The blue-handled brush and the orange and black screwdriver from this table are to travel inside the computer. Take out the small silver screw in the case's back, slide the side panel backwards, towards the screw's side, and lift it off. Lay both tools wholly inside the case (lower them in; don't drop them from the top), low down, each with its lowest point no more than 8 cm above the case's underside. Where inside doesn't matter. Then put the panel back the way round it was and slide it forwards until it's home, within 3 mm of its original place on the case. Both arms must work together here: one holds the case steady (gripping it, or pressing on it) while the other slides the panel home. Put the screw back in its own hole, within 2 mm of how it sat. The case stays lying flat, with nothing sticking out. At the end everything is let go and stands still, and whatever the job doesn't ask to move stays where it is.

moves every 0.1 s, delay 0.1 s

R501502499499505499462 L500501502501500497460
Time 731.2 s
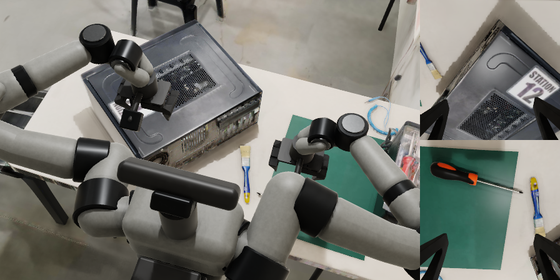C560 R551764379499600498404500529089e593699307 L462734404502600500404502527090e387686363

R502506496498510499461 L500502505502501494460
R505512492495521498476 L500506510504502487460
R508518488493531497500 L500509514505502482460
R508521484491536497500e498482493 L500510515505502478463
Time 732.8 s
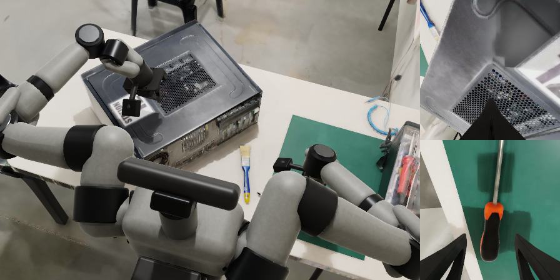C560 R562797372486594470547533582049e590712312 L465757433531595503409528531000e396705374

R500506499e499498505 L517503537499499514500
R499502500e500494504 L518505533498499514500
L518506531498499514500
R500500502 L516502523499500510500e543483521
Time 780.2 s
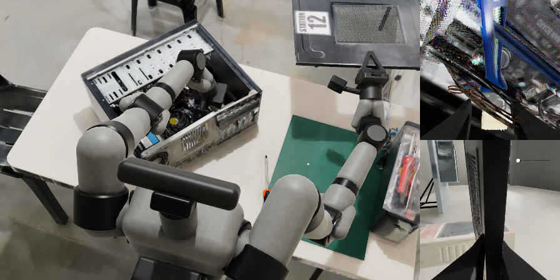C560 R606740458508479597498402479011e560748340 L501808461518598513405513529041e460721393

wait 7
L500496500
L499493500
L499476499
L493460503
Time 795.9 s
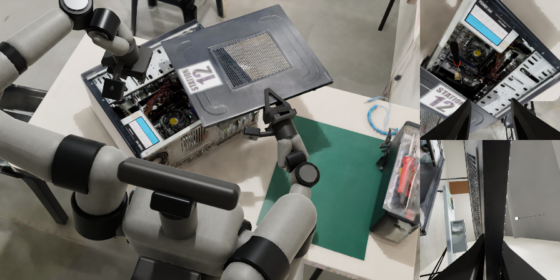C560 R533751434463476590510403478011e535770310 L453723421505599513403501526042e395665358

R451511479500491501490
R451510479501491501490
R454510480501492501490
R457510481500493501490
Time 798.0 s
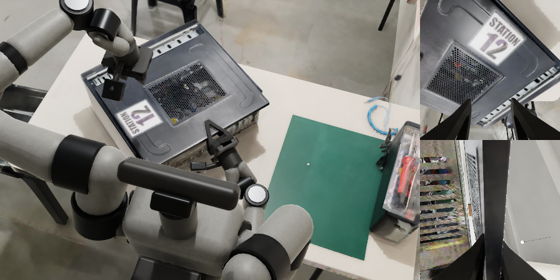C560 R496766419449477583514403481011e522771297 L453723421504599513404501526042e395665358

R499513500495500497490
R500511500493500495490 L498504508502497501460
R500513500490500493490 L496507516503494501460
R500517499488500492490 L492516536505487501475
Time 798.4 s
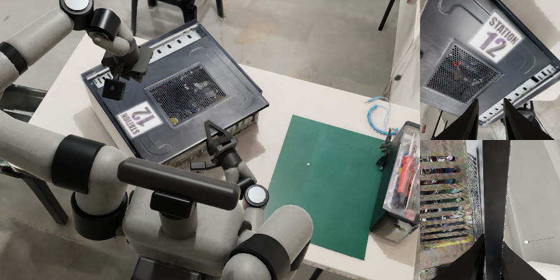C560 R496766419449481584511402485011e522771297 L452723422503599515403500525015e395666359

R499520498487500492490 L490525552506482500500
R500521497488500493490 L488530560507478500500
R500520497491500494490 L489530560507478500500
R500517497494500496526 L490529561507478500500
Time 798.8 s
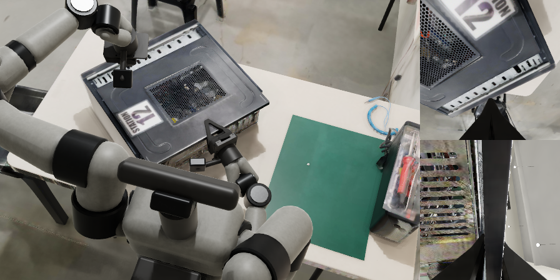C560 R496767420449493586505400495011e521770295 L447732443496597524400496498000e397672366

R501515497495500497526 L490530561508478501500e512537532
R501513498496500498521 L490532558507479501500e515541531
R501510498497500498500 L491538553505480500500
R501510498497500498500 L493543543504483501500
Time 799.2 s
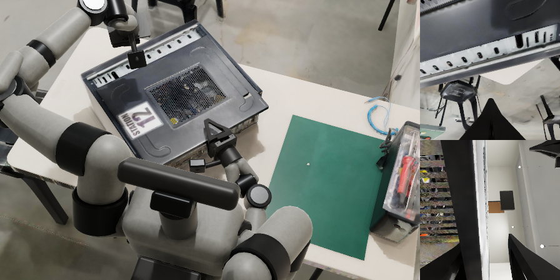C560 R496769420449496586504400498036e521770295 L442742468486593533406498466000e403685378

R501509499497500498500 L500542536504486501500
R503507495 L504539531504489500500
R505505490499499499500 L504539529504490499500
R507503483500498499500 L504535520503494499500
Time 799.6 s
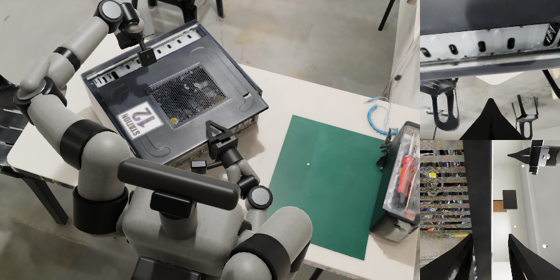C560 R497771419449499586502400500036e522770293 L440758482476591534415497448000e412697386

R509502478500497499500 L504530512501496499500
R510502477500497500500e518496482 L503520506
R509502478500497500500e519495482 L501513504e502513501
R507502484 L499510503e500511499
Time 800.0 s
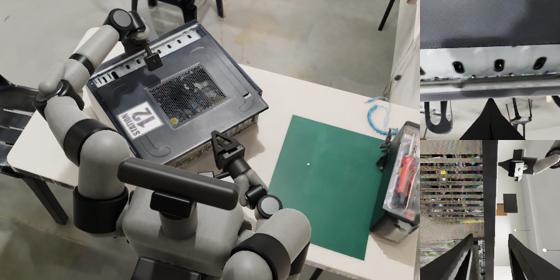C560 R501772411446500584501400500036e526769288 L441768487475591534417498444000e418703390

R506501490 L499512500
R501499495500500501471 L502509500
R500499497500499500471 L501506501
R499499499500499500485e508499499 L502505501
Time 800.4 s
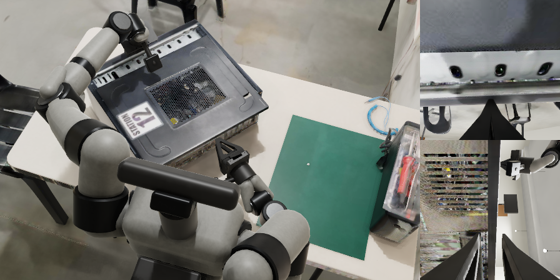C560 R503772408446500584500400500013e529768284 L440770487475591534418499443000e418705390

L501505501
L501504501
R499497501 L501505501
R499498500 L501504501
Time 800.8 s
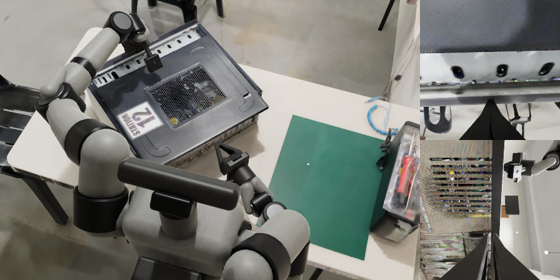C560 R503773407445501583500400501005e530768283 L441770487475591534418499443000e418706390

L501505501
L500505500
L500504499
L499504499
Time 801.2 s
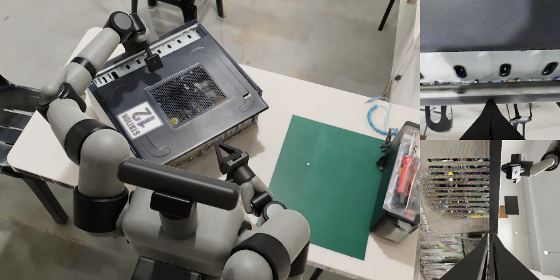C560 R503772407445501583500400501005e530768284 L441770488475590535417499444000e419706390

L499504499
L499504499
L499504499
L499504499
L499504498
L499504499
R499500502 L499504498
R498500503 L499504498
R497501506 L499504498
R497502509 L499504498
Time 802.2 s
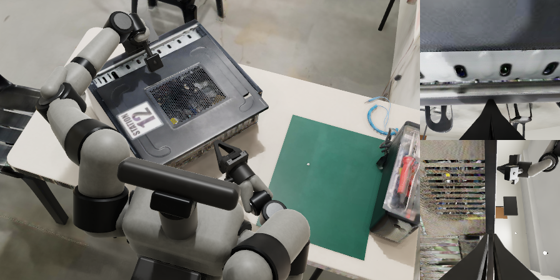C560 R502771407444500583501400500005e531768284 L441770488476590535417500444000e419706390

R495503511 L499504498
R494503512 L499504498
R495504510e503501508 L499504498
R496504509e504501508 L499504498
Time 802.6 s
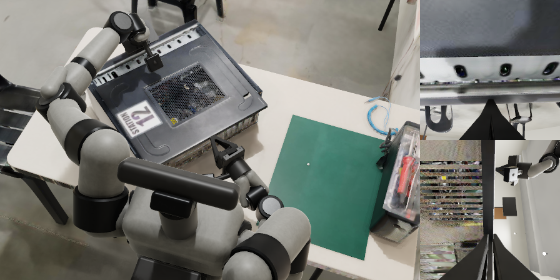C560 R500771411444499583501400499005e530769288 L441770488476590535417500444000e419706390

R495504509 L499504498
R495504508 L499504498
R495505508 L499504498
R498505506 L499504498
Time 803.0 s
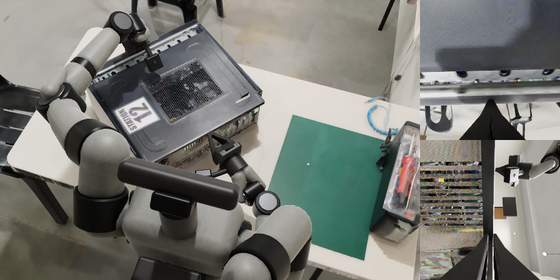C560 R498771414444499583501400499005e531769290 L441770488476590535417500444000e419706390

R498505505 L499504498
R497505505 L500504498
R496505506 L499504498
R497505506 L499504498
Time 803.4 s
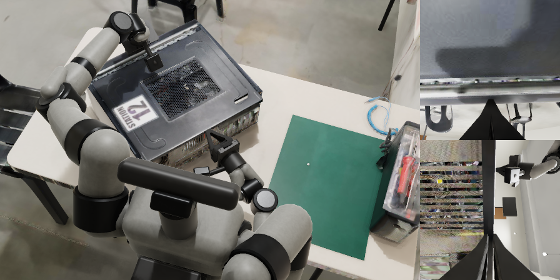C560 R497771415444499583501400499005e530769292 L441770488476590535417500444000e419706390

R497505506 L499504498
R498505505 L499504498
R498504505 L499504498
R497505505 L499504498
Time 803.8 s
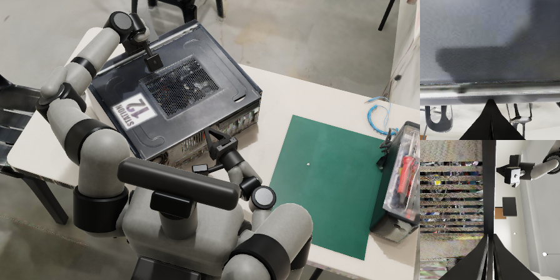C560 R496771417444499583501400499005e530770294 L441770488476590535417500444000e419706390

R496504505 L499504498
R497504504 L499504498
R498504504 L499504498
R497503505 L499504498
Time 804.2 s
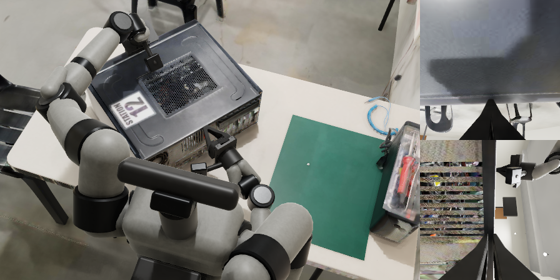C560 R495771418444499583501400500005e530770295 L441770488476590535417500444000e419706390

R497503506 L500504498
R497504504 L499504498
R496503504 L499504498
R496503505 L499504498
